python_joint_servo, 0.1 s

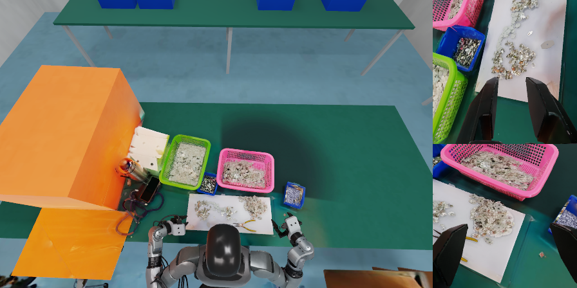R joints 10 -38 -67 -50 14 74 83, 177 -274 214, 74 32 -59, 40 -92 0, 82. L joints 30 44 42 -33 -13 -11 -77, 148 195 142, 40 -65 -65, -90 -14 -41, 27. Camera 74 36 1164, 46 2 -89, 5 -100 0
right.servo_j([0.168, -0.665, -1.170, -0.873, 0.250, 1.284, 1.455])
right.gripper.move(0.082)
left.servo_j([0.532, 0.769, 0.731, -0.575, -0.229, -0.192, -1.341])
left.gripper.move(0.027)

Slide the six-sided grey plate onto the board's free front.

left.servo_j([0.549, 0.860, 0.666, -0.622, -0.159, -0.221, -1.285])
left.gripper.move(0.025)
